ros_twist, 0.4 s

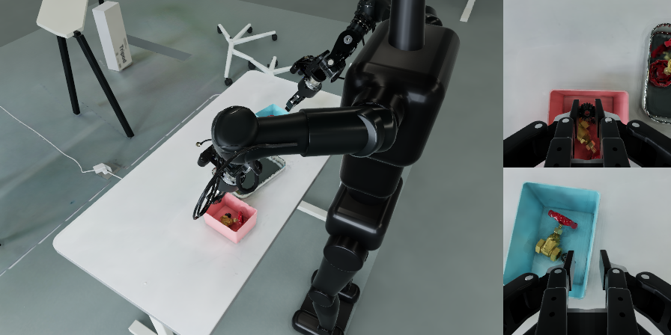R 378 -283 100, 52 -6 -85, -17 -98 -3, 29. L 375 238 95, 42 -6 -91, -13 -99 0, 20. Camera -94 826 956, 36 -61 -70, -87 -49 -2

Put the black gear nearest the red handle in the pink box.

right_twist: {linear: {x: -0.004, y: -0.012, z: 0.001}, angular: {x: 0.07, y: -0.16, z: -0.40}}
right_gripper: {position: 0.028}
left_twist: {linear: {x: -0.001, y: -0.002, z: -0.001}, angular: {x: 0.00, y: 0.01, z: -0.01}}
left_gripper: {position: 0.000}
